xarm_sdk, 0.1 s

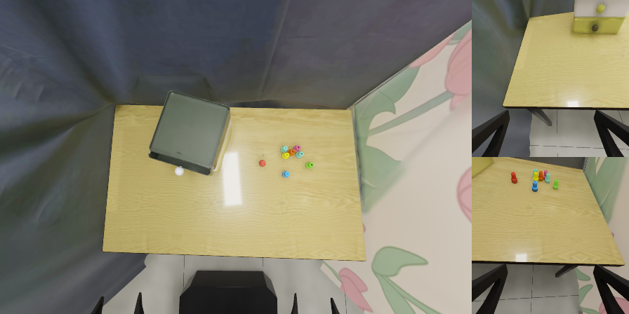R 605 -283 156, 83 -11 -55, -4 -99 14, 99. L 609 281 169, 84 11 -52, 3 -99 -16, 99. Base. Camera 949 -60 752, 14 1 -99, 0 -100 -1
right.set_servo_cartesian([604.8, -283.4, 156.4, 165.2, -55.3, 10.0])
right.set_gripper_position(839)
left.set_servo_cartesian([609.1, 281.3, 169.3, -163.0, -56.8, -12.4])
left.set_gripper_position(844)
base.move(0.0, 0.0, 0.0)

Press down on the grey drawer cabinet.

left.set_servo_cartesian([609.2, 281.2, 169.4, -163.0, -56.8, -12.4])
base.move(9.4, 1.6, 0.0)
